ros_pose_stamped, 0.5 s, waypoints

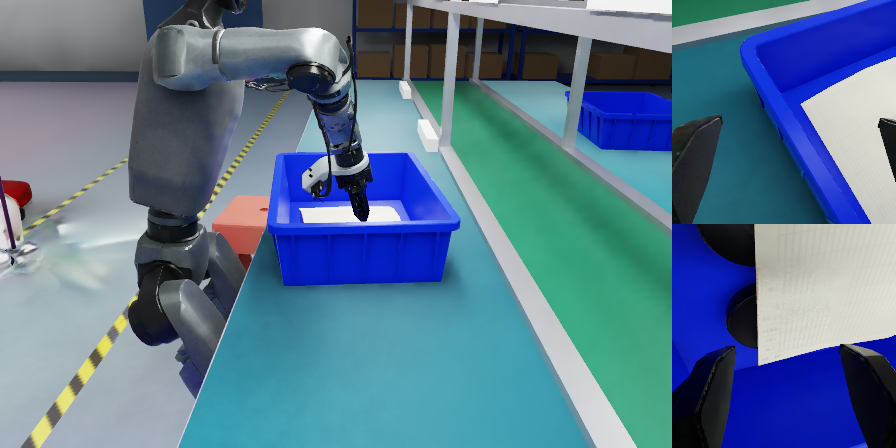R 260 30 109, 21 28 -94, -11 96 26, 52. L 206 401 214, 77 -38 -52, -39 -92 9, 80. Camera 281 -927 467, -7 92 -38, 100 7 0
right_pose: {position: {x: 0.2604, y: 0.0305, z: 0.1093}, orientation: {x: -0.040, y: 0.983, z: 0.139, w: 0.113}}
right_gripper: {position: 0.0521}
left_pose: {position: {x: 0.2063, y: 0.4006, z: 0.2141}, orientation: {x: 0.859, y: -0.152, z: 0.470, w: 0.136}}
left_gripper: {position: 0.0799}

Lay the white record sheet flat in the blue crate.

right_pose: {position: {x: 0.2539, y: 0.0341, z: 0.1780}, orientation: {x: -0.043, y: 0.983, z: 0.143, w: 0.106}}
right_gripper: {position: 0.0816}
left_pose: {position: {x: 0.2061, y: 0.4005, z: 0.2139}, orientation: {x: 0.858, y: -0.151, z: 0.470, w: 0.137}}
left_gripper: {position: 0.0803}
